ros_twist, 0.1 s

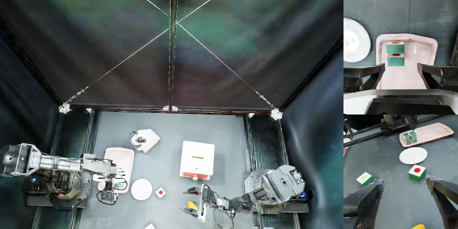R -62 -67 106, 13 97 -22, 97 -17 -19, 59. L 33 246 71, 0 4 -100, -2 100 4, 59. Camera -216 -2 1261, 44 -1 -90, 2 -100 2

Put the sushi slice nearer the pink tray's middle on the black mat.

right_twist: {linear: {x: 0.000, y: 0.000, z: 0.000}, angular: {x: 0.00, y: 0.00, z: 0.00}}
right_gripper: {position: 0.059}
left_twist: {linear: {x: 0.000, y: 0.000, z: 0.000}, angular: {x: 0.00, y: 0.00, z: 0.00}}
left_gripper: {position: 0.059}
